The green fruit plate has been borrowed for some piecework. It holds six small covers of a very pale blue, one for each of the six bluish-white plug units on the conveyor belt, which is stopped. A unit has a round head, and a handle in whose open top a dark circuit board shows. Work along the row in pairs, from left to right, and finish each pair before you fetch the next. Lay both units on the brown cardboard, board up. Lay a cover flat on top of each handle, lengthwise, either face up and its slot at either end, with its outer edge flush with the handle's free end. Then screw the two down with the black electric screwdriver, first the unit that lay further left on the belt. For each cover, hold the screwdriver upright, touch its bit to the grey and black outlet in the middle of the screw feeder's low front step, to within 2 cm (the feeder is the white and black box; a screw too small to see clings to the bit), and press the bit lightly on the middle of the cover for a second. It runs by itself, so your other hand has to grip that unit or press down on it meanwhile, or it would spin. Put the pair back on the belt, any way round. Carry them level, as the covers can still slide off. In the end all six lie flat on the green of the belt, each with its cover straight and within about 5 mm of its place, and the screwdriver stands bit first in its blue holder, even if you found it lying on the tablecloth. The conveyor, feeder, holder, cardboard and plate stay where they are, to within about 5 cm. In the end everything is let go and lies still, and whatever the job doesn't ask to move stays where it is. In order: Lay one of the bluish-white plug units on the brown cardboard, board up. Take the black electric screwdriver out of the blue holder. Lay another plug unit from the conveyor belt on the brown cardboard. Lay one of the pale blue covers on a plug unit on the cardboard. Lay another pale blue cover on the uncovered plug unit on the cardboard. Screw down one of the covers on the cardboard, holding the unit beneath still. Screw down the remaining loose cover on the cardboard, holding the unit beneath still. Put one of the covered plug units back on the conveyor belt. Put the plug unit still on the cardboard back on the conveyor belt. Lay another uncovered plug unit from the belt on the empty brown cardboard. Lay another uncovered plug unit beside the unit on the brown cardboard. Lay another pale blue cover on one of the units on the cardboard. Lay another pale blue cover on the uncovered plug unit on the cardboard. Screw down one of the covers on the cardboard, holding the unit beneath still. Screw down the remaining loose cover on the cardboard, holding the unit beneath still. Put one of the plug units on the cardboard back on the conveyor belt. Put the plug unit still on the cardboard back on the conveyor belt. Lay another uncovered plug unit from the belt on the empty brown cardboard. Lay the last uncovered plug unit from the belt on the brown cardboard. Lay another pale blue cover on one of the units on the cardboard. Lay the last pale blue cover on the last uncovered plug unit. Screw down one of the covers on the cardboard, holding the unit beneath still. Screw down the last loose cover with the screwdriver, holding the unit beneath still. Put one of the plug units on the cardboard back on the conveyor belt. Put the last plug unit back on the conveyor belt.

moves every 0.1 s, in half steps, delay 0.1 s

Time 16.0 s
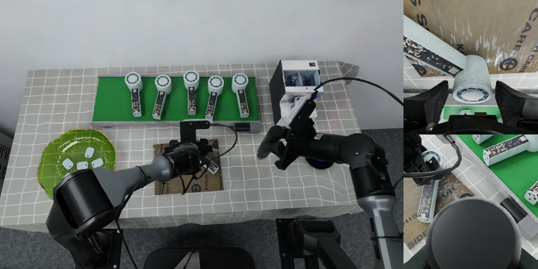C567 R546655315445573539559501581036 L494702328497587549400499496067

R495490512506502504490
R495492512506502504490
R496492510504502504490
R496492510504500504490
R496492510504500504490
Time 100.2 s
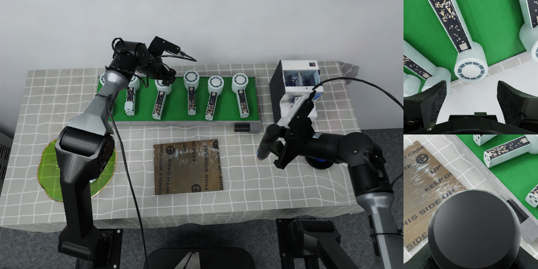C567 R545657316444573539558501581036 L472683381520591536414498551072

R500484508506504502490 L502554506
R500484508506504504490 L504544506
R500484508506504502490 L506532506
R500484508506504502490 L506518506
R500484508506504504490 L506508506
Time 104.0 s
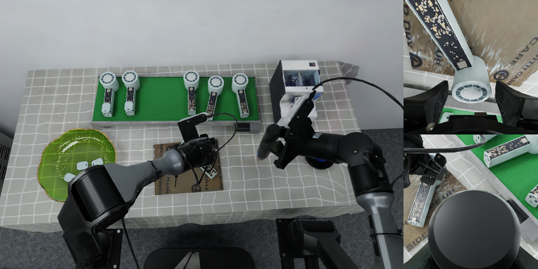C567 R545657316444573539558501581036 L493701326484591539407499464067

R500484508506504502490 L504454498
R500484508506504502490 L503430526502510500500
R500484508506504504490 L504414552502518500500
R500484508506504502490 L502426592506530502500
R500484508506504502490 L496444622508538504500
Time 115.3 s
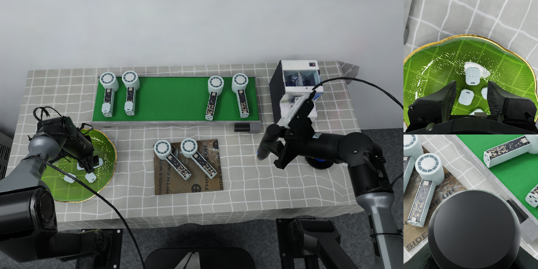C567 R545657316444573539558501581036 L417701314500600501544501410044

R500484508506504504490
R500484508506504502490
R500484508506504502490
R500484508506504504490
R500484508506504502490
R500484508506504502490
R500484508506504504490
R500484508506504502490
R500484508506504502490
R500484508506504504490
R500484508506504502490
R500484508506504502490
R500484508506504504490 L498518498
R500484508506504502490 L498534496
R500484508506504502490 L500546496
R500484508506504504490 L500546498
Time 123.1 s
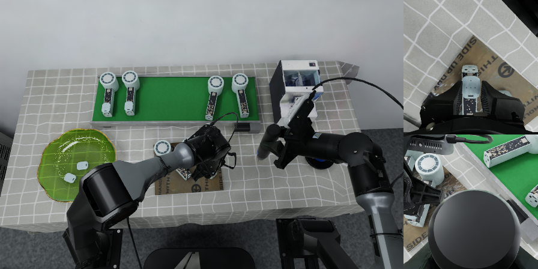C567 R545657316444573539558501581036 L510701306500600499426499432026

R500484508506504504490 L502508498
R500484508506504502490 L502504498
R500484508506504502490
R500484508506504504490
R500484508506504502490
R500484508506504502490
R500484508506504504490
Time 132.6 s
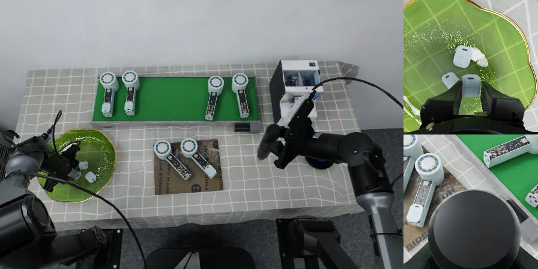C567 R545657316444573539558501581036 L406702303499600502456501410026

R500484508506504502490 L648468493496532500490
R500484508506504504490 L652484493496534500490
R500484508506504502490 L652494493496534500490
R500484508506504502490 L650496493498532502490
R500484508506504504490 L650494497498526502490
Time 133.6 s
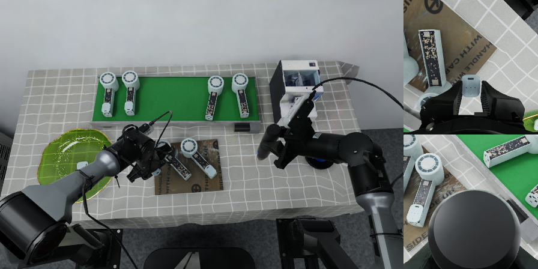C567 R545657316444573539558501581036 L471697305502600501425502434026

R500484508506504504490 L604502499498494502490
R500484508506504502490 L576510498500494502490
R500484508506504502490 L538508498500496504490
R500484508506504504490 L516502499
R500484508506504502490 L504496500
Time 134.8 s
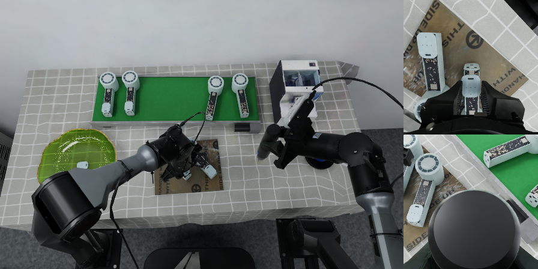C567 R545657316444573539558501581036 L489699306501600500427501432026

R500484508506504504490 L498496498
R500484508506504502490 L498496498
R500484508506504502490 L498496498
R500484508506504504490 L498496498
R500484508506504502490
R500484508506504502490
R500484508506504504490
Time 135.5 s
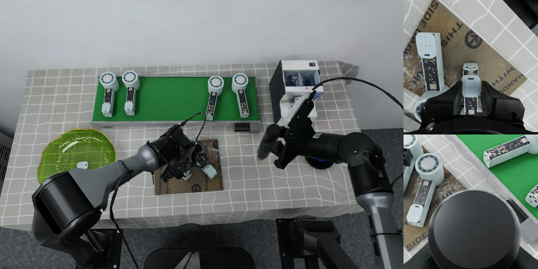C567 R545657316444573539558501581036 L489699305500600500427500432026

R500484508506504502490
R500484508506504502490
R500484508506504504490
R500484508506504502490
R500484508506504502490
R500484508506504504490
R500484508506504502490
R500484508506504502490
R500484508506504504490 L500510500
R500484508506504502490 L500520500
R500484508506504502490 L500524500
R500484508506504504490 L498530498
R500484508506504502490 L498524498
R500484508506504502490 L498518498
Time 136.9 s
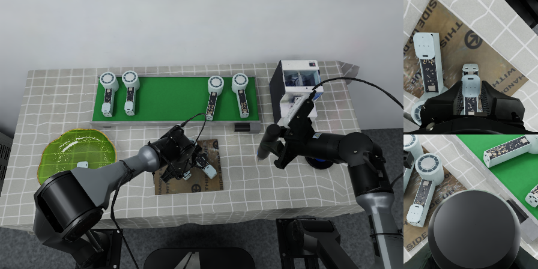C567 R545657316444573539558501581036 L489700305500600500427500432026

R500484508506504504490 L498514498
R500484508506504502490 L498514498
R500484508506504502490 L498512498
R500484508506504504490 L498512498
R500484508506504502490 L498512498
R500484508506504502490 L498512498
R500484508506504504490 L498512498
R500484508506504502490 L496510498
R500484508506504502490 L498508498
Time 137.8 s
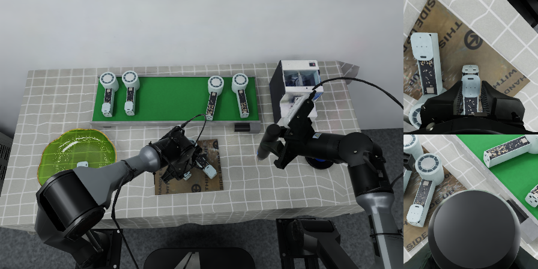C567 R545657316444573539558501581036 L489702305500600500427500432026

R500484508506504504490
R500484508506504502490
R500484508506504502490
R500484508506504504490
R500484508506504502490
R500484508506504502490
R500484508506504504490
R500484508506504502490
R500484508506504502490
R500484508506504504490
R500484508506504502490
R500484508506504502490
R500484508506504504490
R500484508506504502490
R513470521506516502490 L500498500500500500516
R528458535506528504490 L500498500500500500516
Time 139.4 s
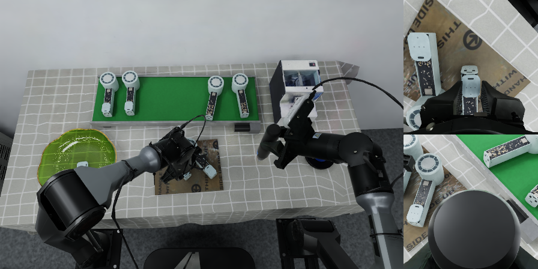C567 R546656316444573539558501581036 L489703305500600500427500432028

R553436559508548504490 L500498500500500500510
R574418578508562502490
R592414596508574502490 L500478500
R601418605508578502490 L498458500
R607432613508580502490 L505438522500504500500
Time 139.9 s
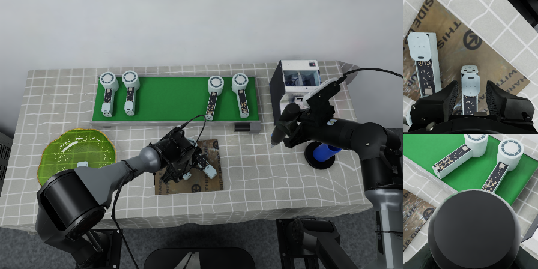C567 R557646327460573556582501558036 L489702305500600500427500432040

R611440617508580502490 L510422547502510500500
R613448617510576502490 L516440577502522500530
R611454617512572501490 L515466599500528500530
R590470596512556501490 L512488591500528502516
R571486575512542501490 L508494574500524504500
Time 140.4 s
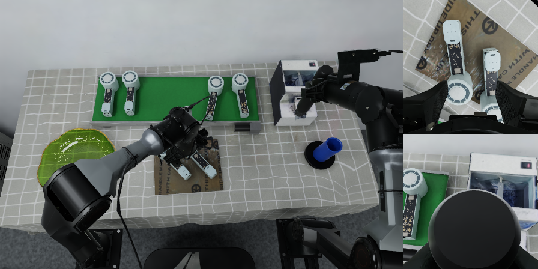C567 R578641348493575566599501510036 L493692318501600501420502440069

R544498546512524499490 L502492542498516502500
R523502529514514499490 L499492520498508502500
R513492519514506499490 L496492506
R509484514512504499490 L496492504
R507476512512504499490 L498492504
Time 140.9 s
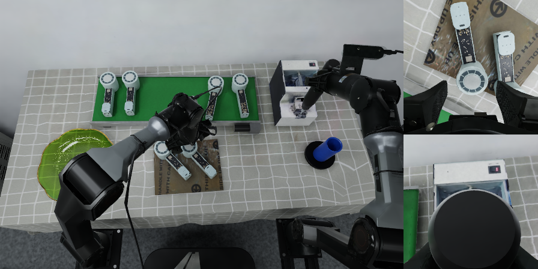C567 R584645355502575567600500497036 L494693325500600501415500447070

R507474512512504499490 L498492504
R507474512512502499490 L498492504
R507474512512502499490 L498492504
R507474512512502499490 L498492504
R505474512512502499490 L496492504
R505474512512502499490 L496492504
R505474512512502499490 L498492504
R505474512512502499490 L498492504
R505474512512502499490 L496494504
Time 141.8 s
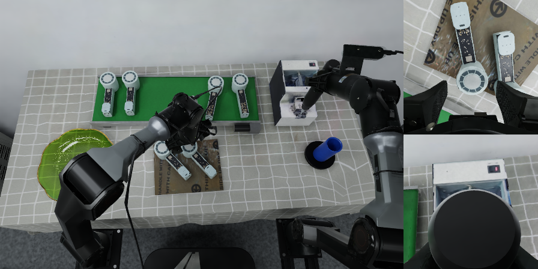C567 R584645355502574567600500496036 L494692325500600500415500447070

R506476510510502498490 L496494504
R506482508508502498490 L498492504
R504486504506502498490 L496492504
R504488502 L496494504
R502490502 L496494504
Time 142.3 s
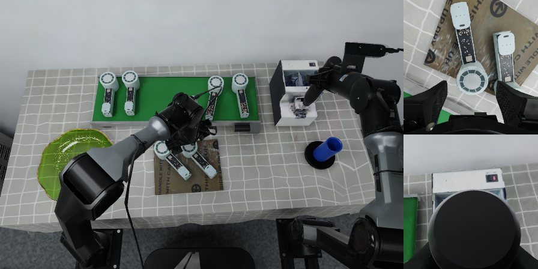C567 R584643356503572569600500496036 L494692325500600500415500447070

R502490500 L498494504
R502490500 L498494504
R502490500 L496494504
R502490500 L496492504
R502490500 L498492504
R502490500 L498492504
R502490500 L496492504
R500490500 L498492504
R500504500506500500490 L496512506
R500518498508500500490 L496530506
R500528498506500500490 L496542506
R500530496 L498550506
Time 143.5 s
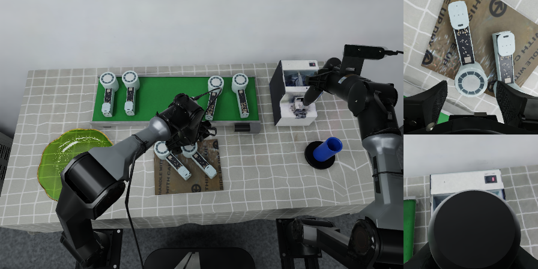C567 R585645356504570571600500495036 L494695324499600500415499447070

R500514498 L500538506
R500514500 L500528508
R500514500 L500514506
R500514500 L498504506
R500488500 L498498504502502498468
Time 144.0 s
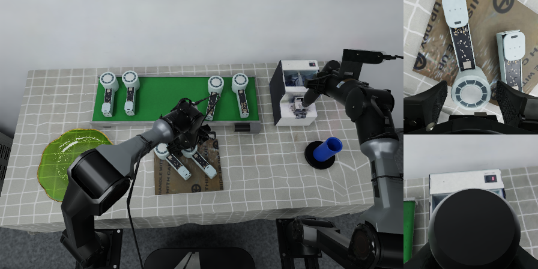C567 R585646356504569573600500495036 L494702325499600500415499447070

R500462498 L498496504502502498468
R471442481498486500490 L498496504500500498482
R442432459498472500490 L498494504500500498488
R403464435498452500490 L488522493494500506488
R372490418498438500490 L477550481487500511488
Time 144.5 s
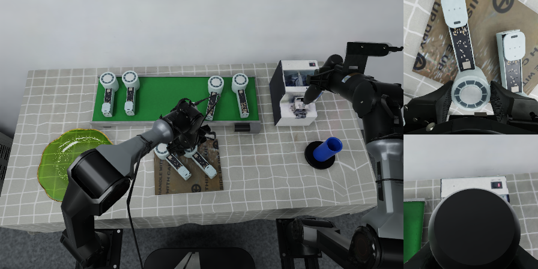C567 R581638353499569572600500502036 L494702325499600500415499447051

R358512409498426498490 L479544483487500511490
R356524405496422498490 L481540483488500509490
R356526405496418498490 L481540483488500509490
R356524403498416500490 L481540485488500509490
R356522403498414500490 L481540485490500510490
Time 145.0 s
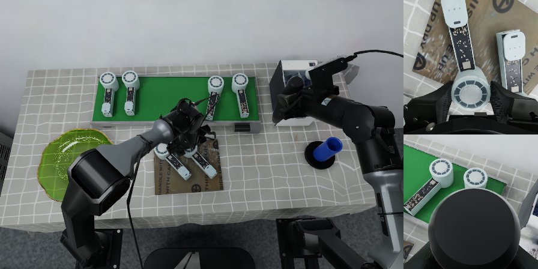C567 R553639336464569563586499550036 L494702325499600500415499447051

R359522401498414500490 L481540485490500510490
R361522401498414500490 L481540485490500510490
R361522399496414502490 L481540483488500509490
R363530399494416502490 L481540483488500509490
R365538401494416500490 L481540483488500509490
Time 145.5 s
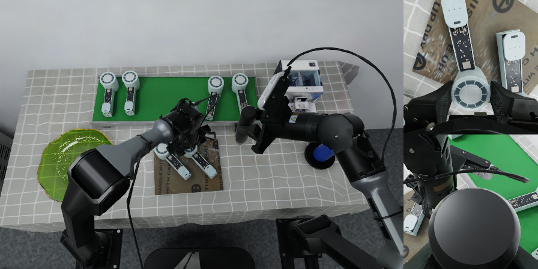C567 R525643319436569534544497590036 L494702325499600500415499448051

R400554423494438500490 L481540485490500510490
R433570445494456500490 L481540485490500510490
R465564468494478502490 L481540485490500510490
R481552485496490502490 L481540483488500509490
R488530489496494502490 L481540483488500509490
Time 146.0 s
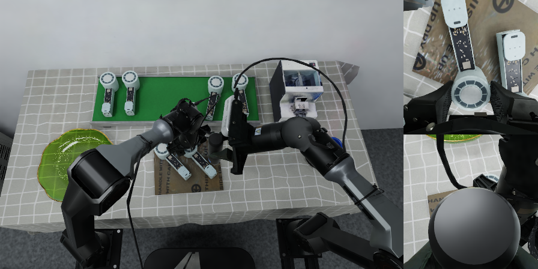C567 R510654308429570510512498599036 L494702325499600500415499448051

R490514490496496502490 L481540483488500509490
R493506488496496502490 L481540485490500510490
R493504488494496502490 L481540485490500510490
R495506488494496502490 L481540485490500510490
R495506488494496502490 L481540483488500509490
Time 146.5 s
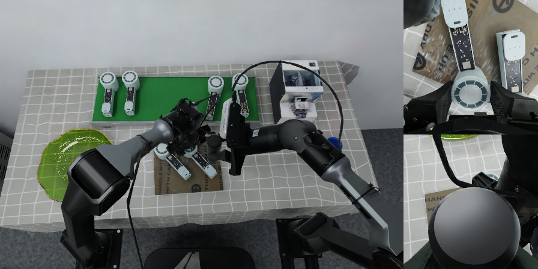C567 R509656308429570511512497599036 L494702325499600500415499448051

R495504488494496502490 L481540483488500509490
R495504488494496502490 L481540483488500509490
R495504486494496502490 L481540485490500510490
R495504488494496502490 L481540485490500510490
R495504488494496502490 L481540485490500510490
R495504488494496502490 L481540483488500509490
R495506488494496502490 L481540483488500509490
R495506488494496502490 L481540483488500509490
R495504488494496502490 L481540485490500510490
R495504488494496502490 L481540485490500510490
R496504490494496502490 L481540485488500509490
R496506490494496500490 L481540483488500509490
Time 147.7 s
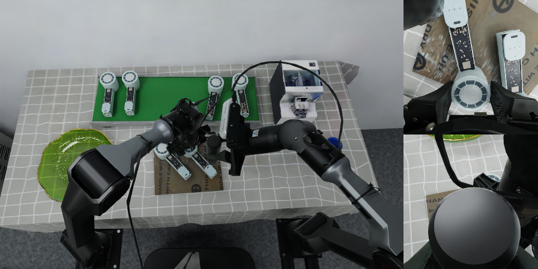C567 R509656308429569510512497599036 L494702325499600500415499448051

R496506490494496500490 L481540483488500509490
R496506490494496500490 L481540485490500510490
R496506490494496500490 L481540485490500510490
R498504490496496500490 L481540485490500510490
R498504490496496500490 L481540483488500509490
R496504490496496500490 L481540483488500509490
R498504490496496500490 L481540483488500509490
R497508488496496500490 L481540485490500510490
R495510486496496500490 L481540485490500510490
R493514484496496500490 L481540485490500510490
R493516484 L481540483488500509490
R493516488 L481540483488500509490
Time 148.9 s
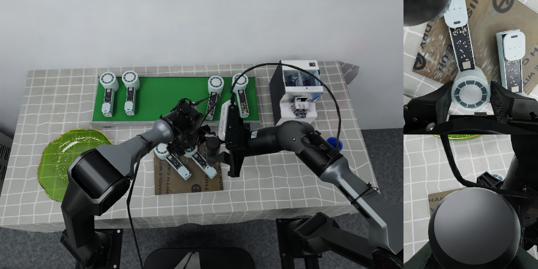C567 R508657307429570509511498599036 L494702325499600500415499448051

R494516490 L481540483488500509490
R494516490 L481540485490500510490
R494516490 L481540485490500510490
R496514490 L481540485490500510490
R496512492 L481540483488500509490
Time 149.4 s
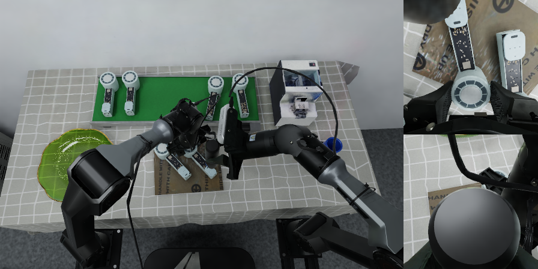C567 R508660306429570509511498599036 L494702325499600500415499448051

R505536486490494494490 L481540483488500509490
R513564479485492483490 L481540483488500509490
R511560478485492485490 L481540485490500510490
R511556478485494487490 L481540485490500510490
R511554478487494487490 L481540485490500510490
R511552478487494487490 L481540483488500509490
R511554480487494487490 L481540483488500509490
R511554480485494487490 L481540483488500509490
R511554480485494485490 L481540485490500510490
R511552478487494487490 L481540485490500510490
R513552479487494487490 L481540485490500510490
R511552478487494487490 L481540483488500509490
R511554480485494487490 L481540483488500509490
R511554480485494487490 L481540483488500509490
R511552478487494487490 L481540485490500510490
R511552478487494487490 L481540485490500510490
R513552479487494487490 L479540485490500510490
R511554478485494487490 L481540483488500509490
R511554480485494485490 L481540483488500509490
R511554480485494485490 L481540483488500509490
R511552478487494487490 L481540485490500510490
R511550478487494487490 L481540485490500510490
R501504488492498498490 L481540485490500510490
R490458496500502510490 L481540483488500509490
R492430496498500508490 L481540483488500509490
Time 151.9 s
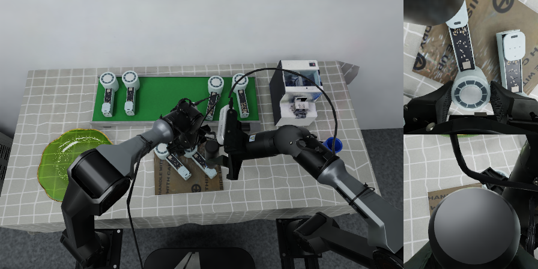C567 R508660306429569509511498599036 L494702325499600500415499448051

R492400494498498506490 L481540483488500509490
R522392505496512504490 L490514496496500504490
R553400519494526500490 L500486508504500496490
R592434544494548500490 L500490506502500498520
R617462562494564500490 L498494504502500498520
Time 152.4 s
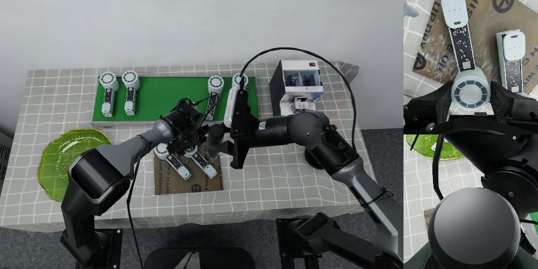C567 R511642311428567517521498598036 L494702325499600500415499448054

R631482572494572500490 L498494504502500498513
R633490574494576502490 L498494504
R633494576494578502490 L498472504
R632494578496580502490 L498452504
R634490582498580502490 L470440503
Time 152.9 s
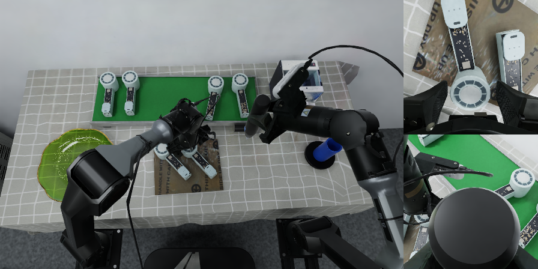C567 R538638327446568549567500574036 L494701325499600500415499448069

R636484583500580502490 L444434499
R638480587502578502490 L412454496500498502500
R638484589502576502490 L392478491
R638488589500572502490 L400494489496496504500
R638490587500568500490 L420496492
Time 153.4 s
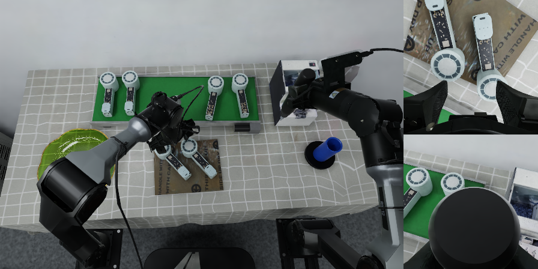C567 R565637344480569569596501528036 L480693324499600501416500446069

R613504571502554500490 L456496496
R587518556504542498490 L480494501
R553528533502524498490 L496494504
R527532517502512498490 L500494502
R512524507 L500494502
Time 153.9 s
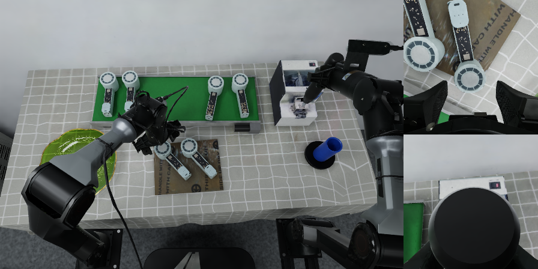C567 R583640355502570572600501496036 L472693323498600499416498445069

R506512504 L500494502
R506502504 L500496502
R506498504 L502496502
R506498504 L502496502
R506500502 L502494502
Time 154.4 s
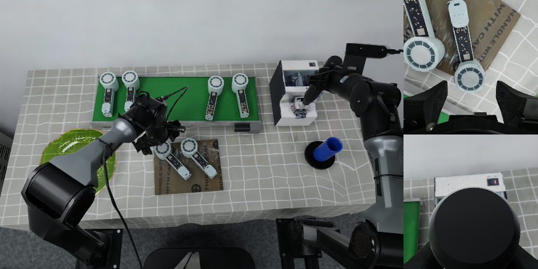C567 R584642356503570572600501496036 L472692323498600499416498445069

R506500502 L500494502
R506500504 L500494502
R506498504 L500494502
R506498502 L502496500
R506498502 L502494502
R506498502 L502496502
R506498502
R506498502
R506500502
R504500502
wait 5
R500516498502500500490 L500518502
R498530494506500500490 L502538502
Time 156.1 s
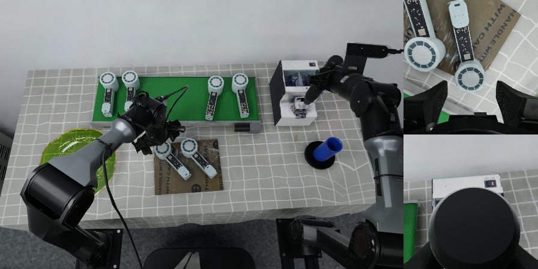C567 R585642356503569572600500495036 L472692324499600500416499446069

R500536494 L500550500
R500528494 L498558498
R500516496 L498550496
R500514500 L498540496
R498514500 L498526496
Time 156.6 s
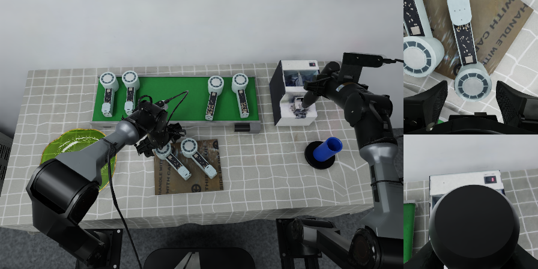C567 R585647355504566575600500494036 L472699324500600501416501446069

R498514500 L498518496
R498488498 L498512494496500502468
R498460498 L496508494496500502468
R467438480496484500490 L496508494496500502482
R434422463498470500490 L496508492496500502488
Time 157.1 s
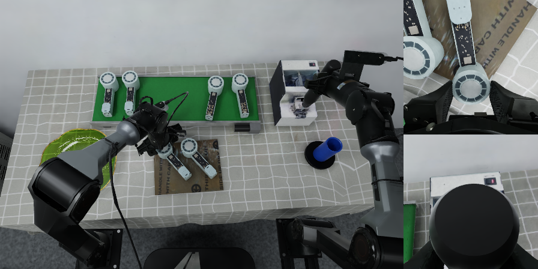C567 R585644355504567574600500495036 L472701324500600501416501446051

R391450441498450498490 L487534477488500507487
R357478423500436500490 L478560461477500513487
R344500417500426500490 L480556463479500511490
R342514412498422500490 L482552465481500511490
R342516412498418500490 L482552467481500511490
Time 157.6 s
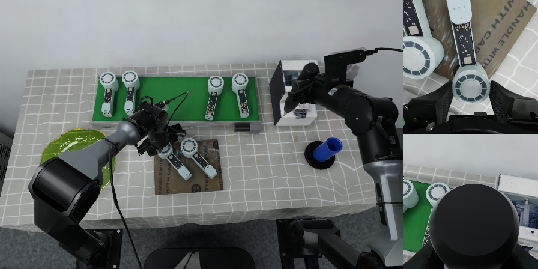C567 R562637345478567571595499530036 L472701324500600501416501446051

R342514410498416500490 L482550467481500511490
R342512410500414500490 L480550467481500511490
R342512406500414500490 L480552467481500511490
R342514406500416500490 L480552467481500511490
R342518406496416500490 L480552467481500511490
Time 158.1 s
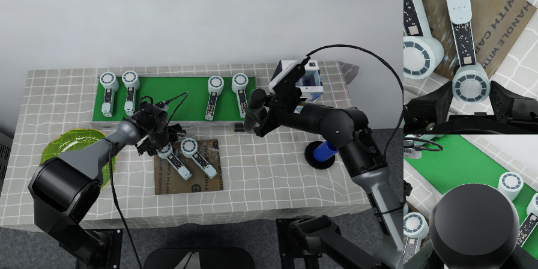C567 R531640329444567549564498577036 L472701324500600501416501446051

R344520407496420500490 L480552467481500511490
R346516407496422502490 L480550467481500511490
R348514407498426502490 L482550467481500511490
R350516407498428502490 L482550467481500511490
R385538425498444502490 L480552467481500511490
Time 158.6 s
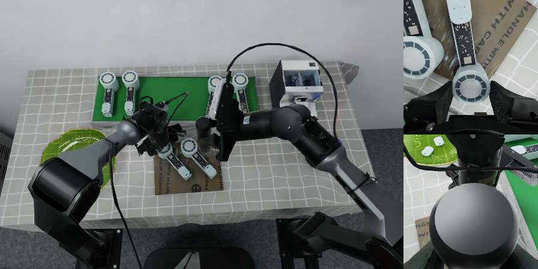C567 R500646313428568513516498599036 L472701324500600501416501446051

R423556444496460502490 L480552467481500511490
R460554466496478502490 L480552467481500511490
R481544481498490504490 L480550467481500511490
R491522486498494504490 L480550467481500511490
R493506486498494504490 L482550467481500511490
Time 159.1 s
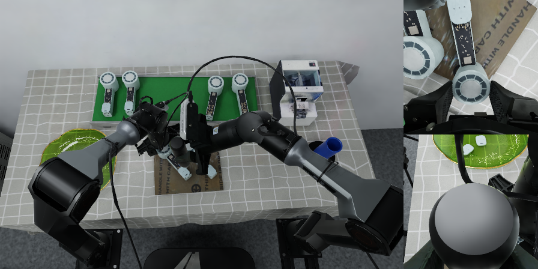C567 R488656306427569499497498600036 L472701324500600501416501446051

R493498484496494504490 L480552467481500511490
R493496484496494504490 L480552467481500511490
R495496482494494502490 L480552467481500511490
R495498482494496502490 L482550467481500511490
R495498482494496502490 L482550467481500511490
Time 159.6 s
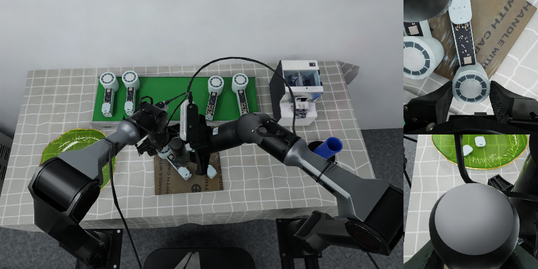C567 R487657306427568499497497600036 L472701324500600501416501446051

R495498484494496502490 L480550467481500511490
R495498484494496502490 L480552467481500511490
R495498484494496502490 L480552467481500511490
R495498484494496502490 L480550467481500511490
R497498484494496502490 L480550467481500511490
R497498484494496502490 L480552467481500511490
R497498484494496502490 L482552467481500511490
R497498484496496502490 L482550467481500511490
R497500486496496502490 L480550467481500511490
R497498486496496500490 L480552467481500511490
R497498488496496502490 L480552467481500511490
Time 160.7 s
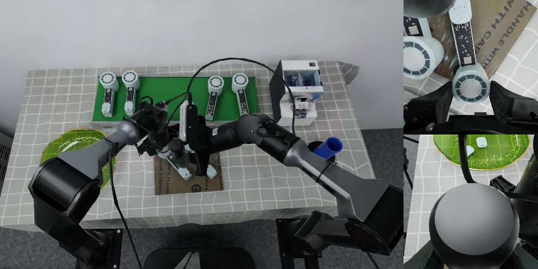C567 R487657306427568499496498600036 L472701324500600501416501446051

R497496488496496502490 L480550467481500511490
R499496488 L482550467481500511490
R499496488 L482552467481500511490
R499498488 L480552467481500511490
R499498488 L480552467481500511490
R499498488 L480552467481500511490
R499498488 L480550467481500511490
R497502488 L480550467481500511490
R497506488 L482550467481500511490
R497512488 L482552467481500511490
R496514490 L480552467481500511490
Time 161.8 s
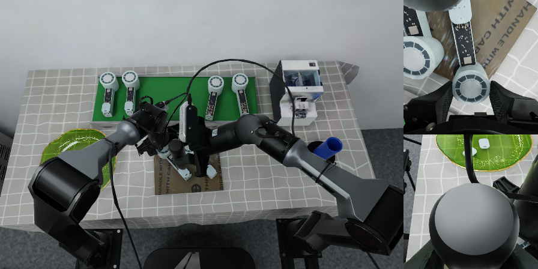C567 R487657305426567497496499600036 L472701324500600501416501446051

R496514494 L480552467481500511490
R496514498 L480552467481500511490
R498512498 L480552467481500511490
R498510498 L480550467481500511490
R504534492496496492490 L482550467481500511490
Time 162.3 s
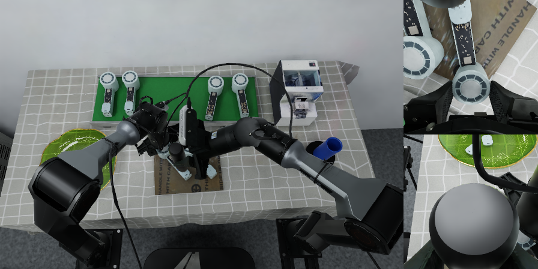C567 R487660304426567497495500600036 L472701324500600501416501446051

R513560489493494484490 L482550467481500511490
R511556488493494484490 L480552467481500511490
R511552488493494486490 L480552467481500511490
R511550488493494486490 L480552467481500511490
R511550488493494486490 L480550467481500511490
R511550488493494486490 L482550467481500511490
R511550488493494486490 L482550467481500511490
R511550488493494486490 L480552467481500511490
R511550488493494486490 L480552467481500511490
R511550488493494486490 L480552467481500511490
R511550488493494486490 L480550467481500511490
R511550488493494486490 L480550467481500511490
R511550488493494486490 L480552467481500511490
R511550488493494486490 L480552467481500511490
R511550488493494486490 L482550467481500511490
R511550488493494486490 L482550467481500511490
R511550488493494486490 L480550467481500511490
R511550488493494486490 L480552467481500511490
R511550488493494486490 L480552467481500511490
R511550488493494486490 L480552467481500511490
R511550488493494486490 L480550467481500511490
R502500494498498498490 L480550467481500511490
R492452502504502508490 L480550467481500511490
R494422500502502506490 L480550467481500511490
R494392498 L482550467481500511490
R534388500500506502490 L491526482490500506490
